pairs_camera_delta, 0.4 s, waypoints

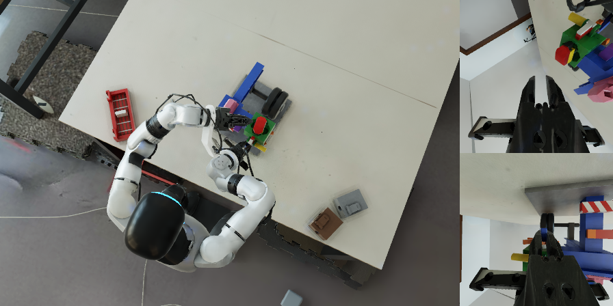R 59 -28 1348, 56 -44 70, -72 -68 15, 10. L 49 -90 1171, 91 3 42, -40 -18 90, 20. Camera 1398, 0 -23 -97

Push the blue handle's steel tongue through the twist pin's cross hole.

R: position x=+1 y=+1 z=+0 rotation rx=+0.1 ry=-0.4 rz=-2.0 grip=-10 | L: position x=+0 y=+0 z=+0 grip=+1
